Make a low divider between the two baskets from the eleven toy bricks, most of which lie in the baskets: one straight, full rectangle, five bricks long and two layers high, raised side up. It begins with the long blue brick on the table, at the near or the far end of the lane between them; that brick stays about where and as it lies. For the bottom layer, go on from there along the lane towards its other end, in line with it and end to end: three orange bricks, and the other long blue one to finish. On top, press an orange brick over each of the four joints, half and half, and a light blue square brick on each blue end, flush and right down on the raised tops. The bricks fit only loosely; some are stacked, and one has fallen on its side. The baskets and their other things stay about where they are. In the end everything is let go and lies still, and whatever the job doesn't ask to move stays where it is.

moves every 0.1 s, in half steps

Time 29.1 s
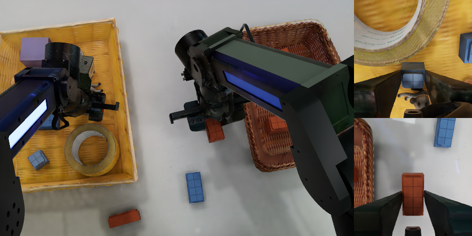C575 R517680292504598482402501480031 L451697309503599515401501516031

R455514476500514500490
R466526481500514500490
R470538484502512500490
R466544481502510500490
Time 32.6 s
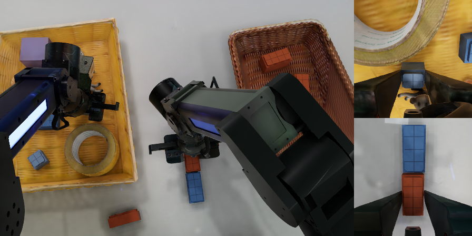C575 R508696279502598482400500490031 L451697309503599515401501516031

R501504496
R498504498
R500506498
R500506500
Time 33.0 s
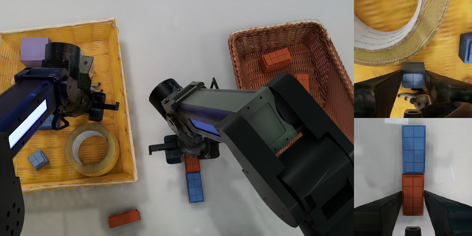C575 R508696279502598482400500490031 L451697309503599515401501516031

R500508500
R500510498
R500512498
R500514498
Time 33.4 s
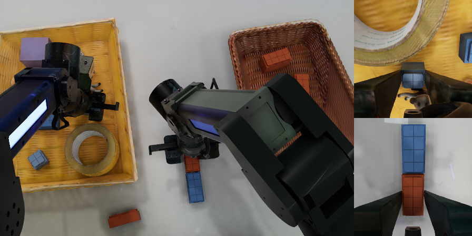C575 R508697279502598483400500490031 L451697309503599515401501516031

R500512498
R500510498
R500508498
R500508498
R500508498
R500508498
R500508498
R500508498
R500498498
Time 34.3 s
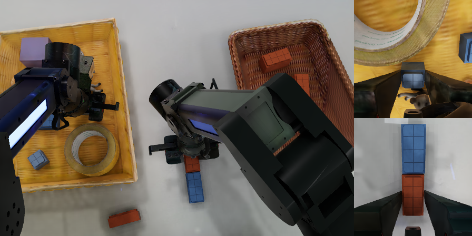C575 R508697279502598482400500490031 L451697309503599515401501516031

R500488498
R500490498
R498492498
R498494498
R500496498
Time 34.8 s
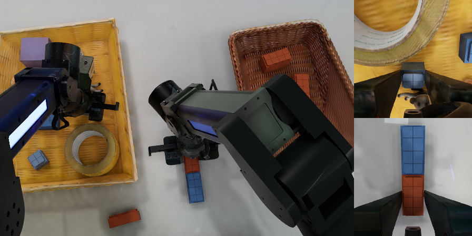C575 R508697279502598482400500490031 L451697309503599515401501516031

R500498500
R500500502
hold
R500502500
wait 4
R500500502500502500517
R500500500500502500517
R502500500498500500515
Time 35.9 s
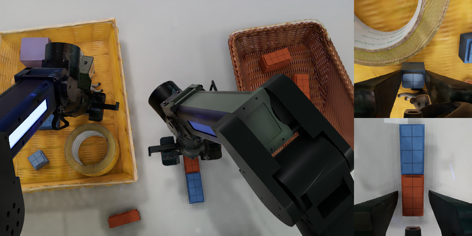C575 R507698279502598483400500491046 L451697309503599515401501516031

hold
hold
hold
hold
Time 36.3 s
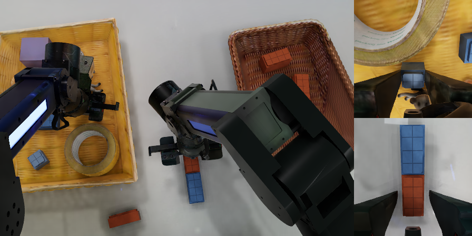C575 R508697279502598482400500491047 L451697309503599515401501516031

R504478502500504500500
R506456503502506500500
R521438509502520498500
R535434513502532498500
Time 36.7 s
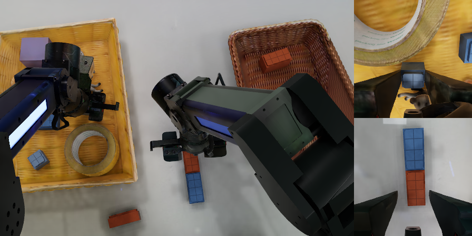C575 R510689280501599483400500498047 L451697309503599515401501516031

R549446514501542496500
R551458515500544498500
R553468515500546498500
R552474517502546498500
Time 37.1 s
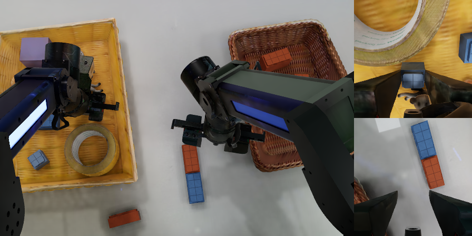C575 R520682283497599483403502525047 L451697309503599515401501516031

R550478517502546496500
R548482518504546499500
R548486520504548499500
R550490523504548499500
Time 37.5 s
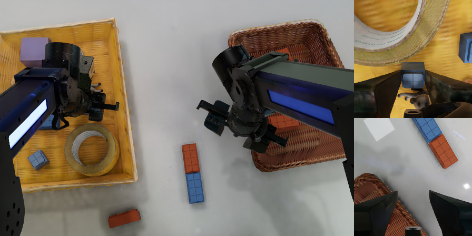C575 R529679286494599486414503552047 L451697309503599515401501516031

R550494521504548499500
R550494521504546497500
R550496521504546497500
R550498523504546497500
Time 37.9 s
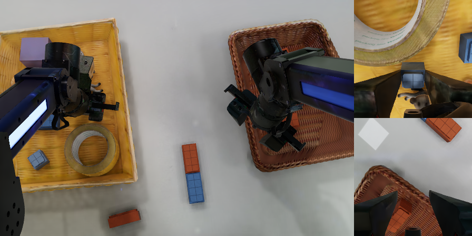C575 R539679289492599489433503574047 L451697309503599515401501516031

R552500521504548497500
R552502521504548497500
R554504521504546497500
R552504521504544497500
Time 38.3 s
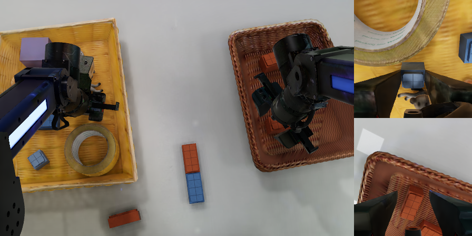C575 R548679293490599493457502590047 L451697309503599515401501516031

R534502515502530496500
R529504512502526496500
R527506512502524496500
R531506512502524496500
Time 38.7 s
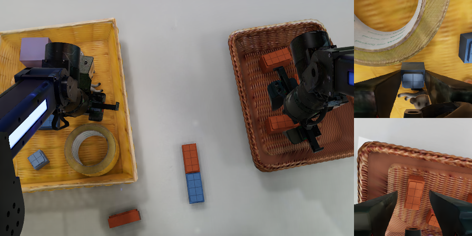C575 R553680295490599496472501596047 L451697309503599515401501516031

R525508507501520496500
R522508505500516498500
R520508505500514498500
R515506506502512498500
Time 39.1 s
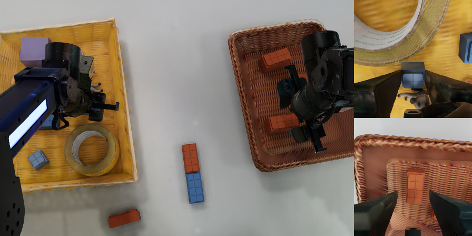C575 R557681296490599497481501598047 L451697309503599515401501516031

R511508506502510496500
R510512503501510496500
R510512501500508498500
R510508499
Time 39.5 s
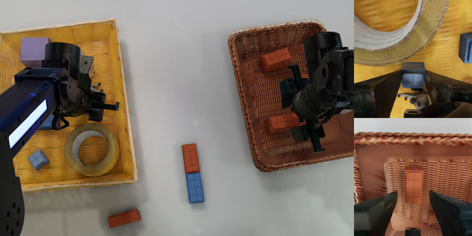C575 R558683297490600498486500599047 L451697309503599515401501516031

R506502501
hold
hold
hold
R502514500
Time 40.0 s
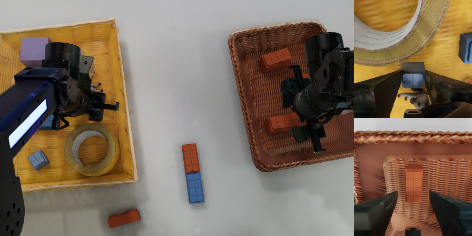C575 R558683297490600498487500599047 L451697309503599515401501516031

R502524500
R502522500
R502518502
R502518502
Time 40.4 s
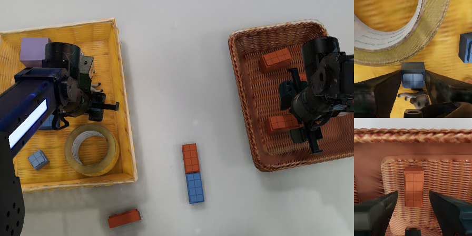C575 R558687297490600498487500599047 L451697309503599515401501516031

R502518502
R502516502
R501514504
R501514504
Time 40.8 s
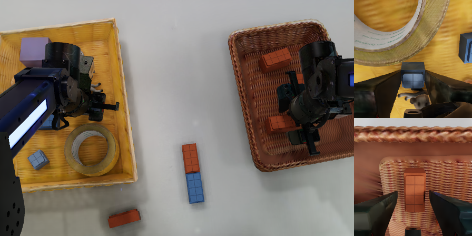C575 R558690296490600498487501599047 L451697309503599515401501516031

R501510504500500498493
R501506504500500498493
R501500504500500498460
R502500502500500498460
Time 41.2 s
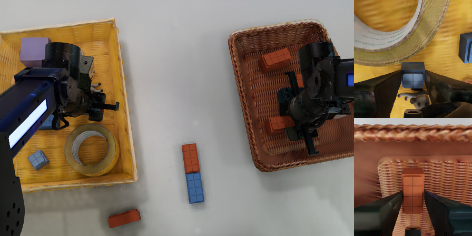C575 R559691297491600498487501599031 L451697309503599515401501516031

R502500502500500498470
R500500500500500498470
R500500500500500498470
hold
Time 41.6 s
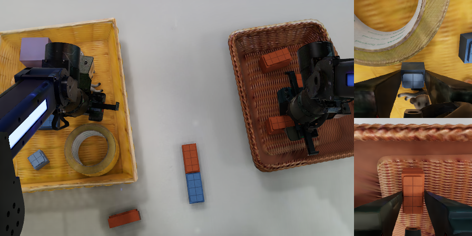C575 R559691297491600498487501599031 L451697309503599515401501516031

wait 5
R500492500
R500482500
R496464499500496502490
R492452499500492502490
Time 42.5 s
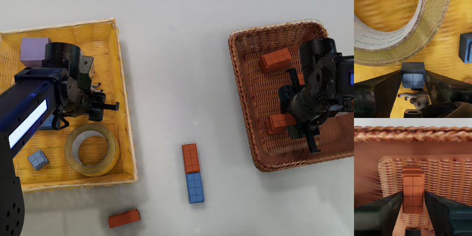C575 R558687297492600499487500599031 L451697309503599515401501516031

R476450499498480502490
R462454499498468500490
R452464500498460500490
R451472502500458500490
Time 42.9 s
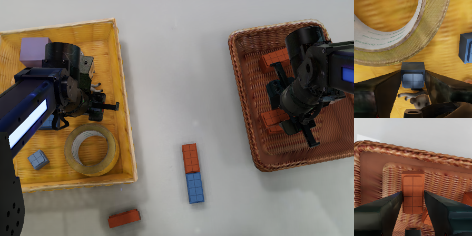C575 R551680298492600497468501595031 L451697309503599515401501516031

R451480502500456500490
R451482504500456500490
R451488504500456500490
R451494502498456500490
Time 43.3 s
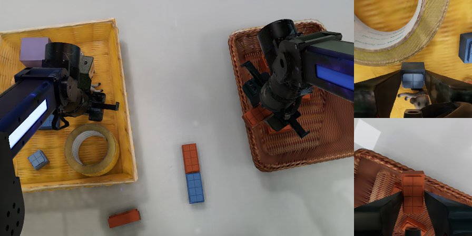C575 R541677299493600496444500583031 L451697309503599515401501516031

R452498500498456500490
R451498502498454500490
R451500502500454500490
R451504502498456500490
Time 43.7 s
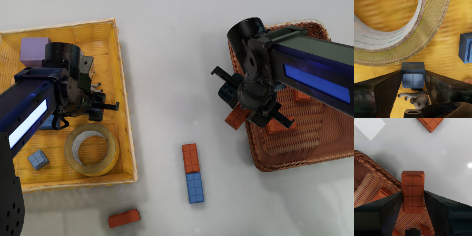C575 R532677299495600494423500564031 L451697309503599515401501516031

R451506502498456500490
R451506502498456500490
R453508502500454500490
R451510504500454500490
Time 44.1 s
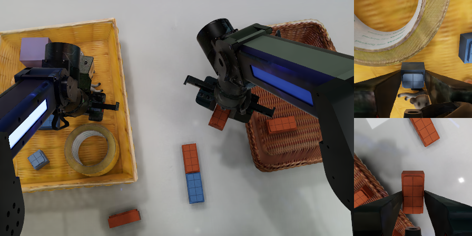C575 R522679300498600493409501541031 L451697309503599515401501516031

R451516504500456500490
R451518504498456500490
R451524502498456500490
R451528502498456500490
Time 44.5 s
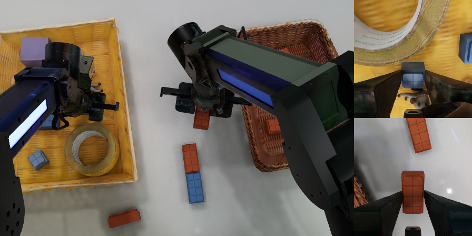C575 R513683301500600492401501515031 L451697309503599515401501516031

R455538502498458502490
R461542503498462502490
R478530501500476500490
R486528500500486500490
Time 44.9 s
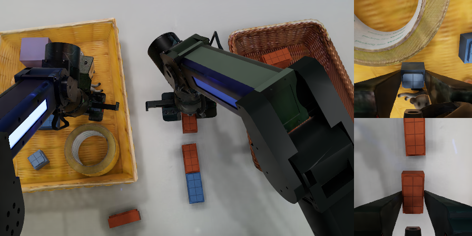C575 R507689301502600492400502495031 L451697309503599515401501516031

R489530505500490502490
R491534505500492502490
R492524503500494502490
R492514497
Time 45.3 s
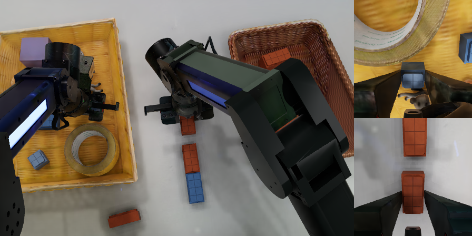C575 R506694301503600491400502491031 L451697309503599515401501516031

R495508491
R498508486
R497504490
R495500493
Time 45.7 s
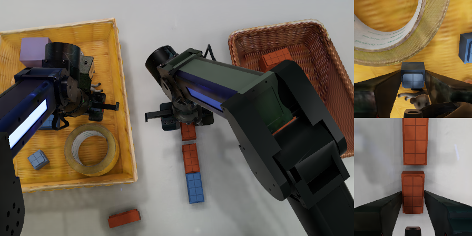C575 R506696298503600491401502490031 L451697309503599515401501516031

R497498492
R497498494
R496496499
R494496503
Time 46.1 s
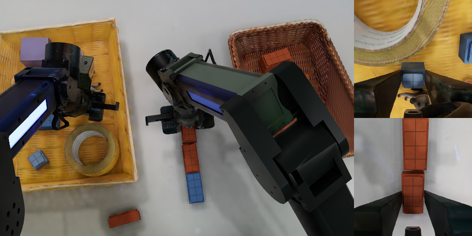C575 R506697296503600491401502490031 L451697309503599515401501516031

R494496503
R496496503
R496496503
R496496501
hold
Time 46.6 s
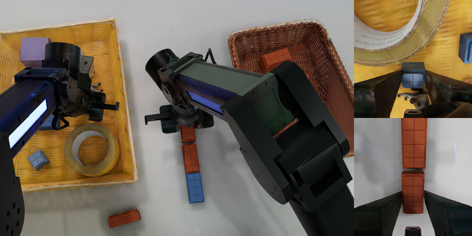C575 R506696297503600492401502490031 L451697309503599515401501516031

hold
hold
hold
hold
R501500496
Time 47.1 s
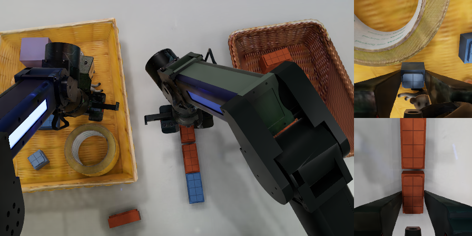C575 R506696296502600492401501490031 L451697309503599515401501516031

R501500494
R501500494
R499502494
R499504496
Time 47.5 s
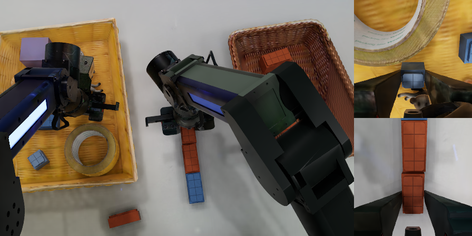C575 R506696295502600492400501490031 L451697309503599515401501516031

R498506498
R498506498
R498508498
R501508496
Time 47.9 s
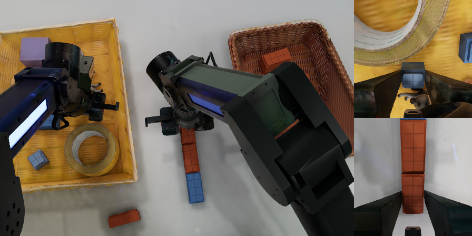C575 R506696296502600492400501490031 L451697309503599515401501516031

R501508496
R501506496
R501506496
R501506496
R502506496
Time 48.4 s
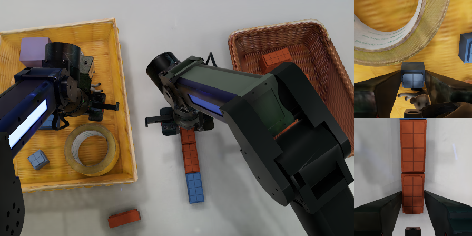C575 R506697295502600492400501490031 L451697309503599515401501516031

R501504496
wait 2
R500504500
R502506500
R500506500
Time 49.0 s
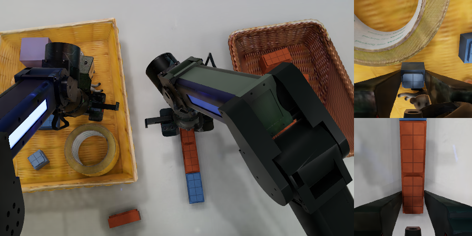C575 R506697295502600492400501490031 L451697309503599515401501516031

R500506500
R502504500
R502504500
R502504500
R502504500
R502504500
R500504500
R500500500 L500480500
R500498500 L500460500
R500498500500500500517 L504436499500498500490
R500498500500500500517 L507422495500494500490
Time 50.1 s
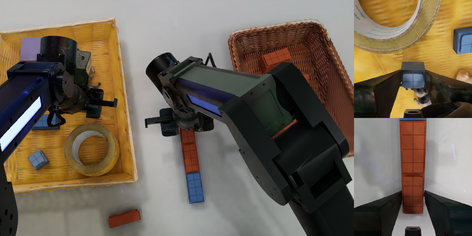C575 R506697295502600492400501490039 L451689309503599515401501515031

R500498500500500500515 L509434491
R500496502 L514438486500490502490
R500496500 L517438478498484502490
L521430477500482500490
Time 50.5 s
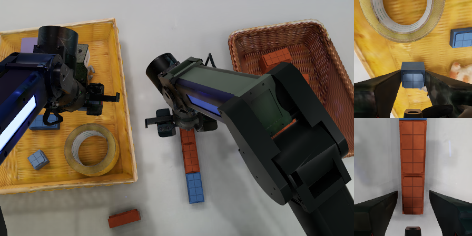C575 R506698295502600492400501490047 L454677306502599515400500509031

R502482500500502500500 L528432473500476500490
R504468501502504500500 L533438466500472502490
R506462503 L533448466500472502490
R518456504502516500500 L537454462500468500490
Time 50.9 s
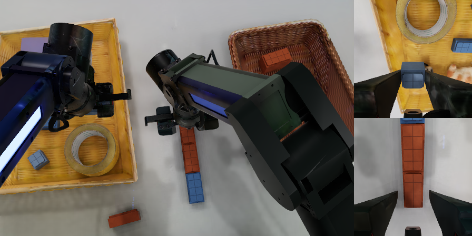C575 R506693295501600492400501492047 L460666300499599515400500493031

R532448502500526498500 L540460457500462500490
R528458502500524498500 L531470466500470502490
R532466502500528498500 L533476466500468502490
R542470499500534498500 L536476458500462502490
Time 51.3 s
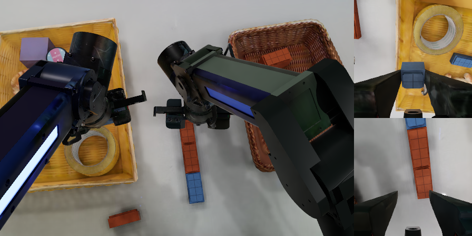C575 R512685295501600492400502509047 L467661293496599514404500474031

R534476504502526498500 L526482469500472502490
R531478506502528500500 L530486468502470502490
R538480503502534498500 L536490458502464502490
R550480506504542499500 L547492450502456502490
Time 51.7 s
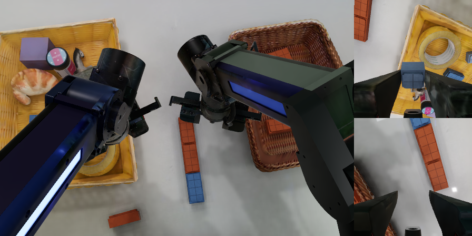C575 R519682295500600492404502528047 L475659285493599513411499455031

R549482508504544499500 L553496448502456502490
R547486508504542499500 L547512450502454502490
R550486506504542499500 L540520453501454504490
R531490506504528499500 L526516471501468504490
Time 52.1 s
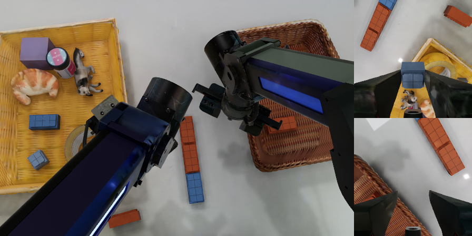C575 R528679295499600493414503551047 L486661276490599511424499435031

R527494508504524499500 L517534478501476504490
R529496506504526499500 L513554477501476504490
R535494507502528496500 L517564474501478504490
R535496507502528496500 L512566485502484502490
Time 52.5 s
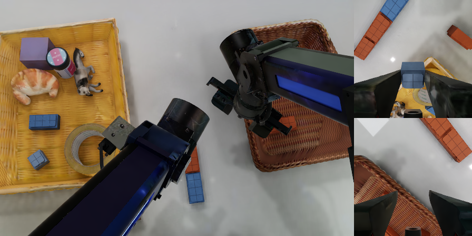C575 R533679296499600494423503564047 L489670271488599509433499426031

R536498505504528497500 L505572495504488502490
R538498505504530497500 L498576498502492502490
R539498507504532497500 L500576498501496504490
R543500508504534497500 L500576500
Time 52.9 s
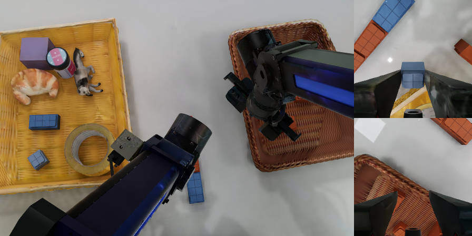C575 R539679296498600495437502577047 L490685270487599508436498423031

R535502507502528496500 L498558502
R539502507502530496500 L495550505
R546504506504536497500 L495550507
R554510503504542497500 L493546505
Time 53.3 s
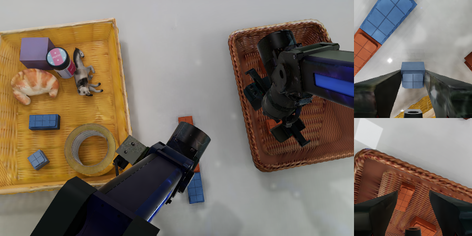C575 R546680296498600496454502589047 L491695270487599509436498423031

R554510507504544497500 L494534503
R550512506504540497500 L493518505
R542514505502534496500 L494510503
R530512502501522496500 L492504503
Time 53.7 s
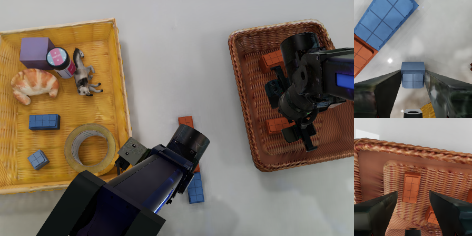C575 R554683297498600499475501597047 L491698270487599509436499423031

R524514501501516496500 L492502503
R522514501501514496500 L492502501
R520514501501512496500 L492502501
R518512500501510496500 L490502501
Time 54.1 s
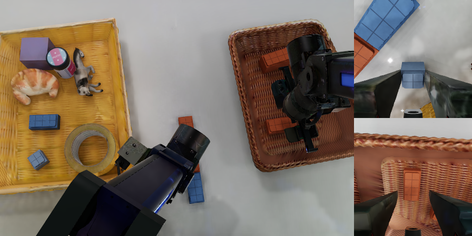C575 R557685297498600499483501599047 L491698270487599509436499423031

R514514498501508496500 L492502501
R512516498501506496500 L494502499
R512516498501504496500 L494502499
R510512499 L494502499
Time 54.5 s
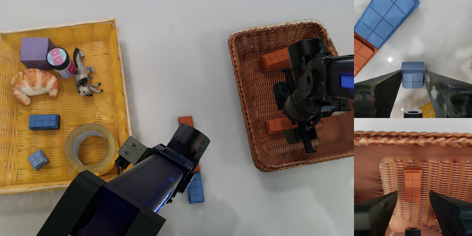C575 R557687297498600499486500599047 L491698270487599510436499423031

R510506499 L494502497
R508502499 L496502498
R508502499 L496502499
R508502499 L496502498
R508502499 L496502498
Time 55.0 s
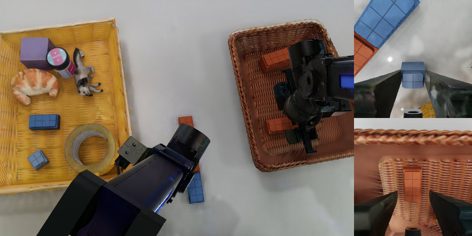C575 R558688297499600500486500599047 L491698271486599510436499423031

R506500499 L496502499
hold
hold
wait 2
R500512500 L498500498
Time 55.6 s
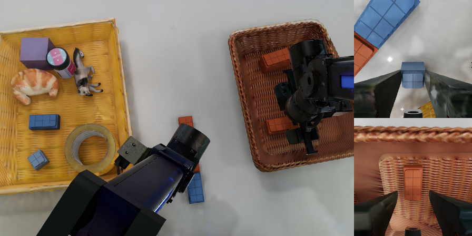C575 R559688297500600499486501599047 L491698271486599510436499423031

R500526498
R500534500 L500500498500498500517
R500534502 L500500498500498500517
R499524504 L500500498500500500515
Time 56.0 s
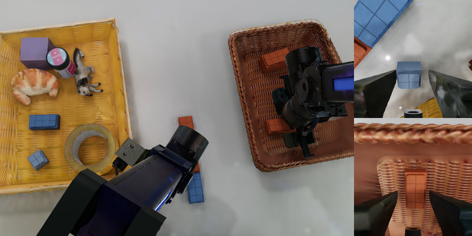C575 R559694296500600498486502599047 L489699270484598509437497422045

R499516506 L510496501
R499508508502502500493 L514474504
R499504504502502500493 L514454504
R499500504500502500460 L509430505
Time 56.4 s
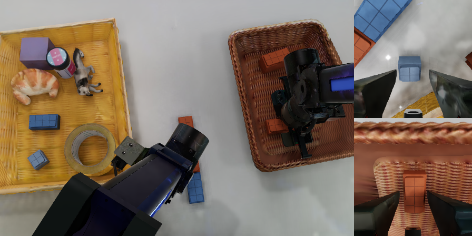C575 R559696296500600499487501599036 L489694270484598510437498422046

R499500504500500500460 L506420503501498496500
R500500502500500500470 L504432501
R500500500500500500470 L487438506500494502500
R500500500500500500470 L470438512499490504500
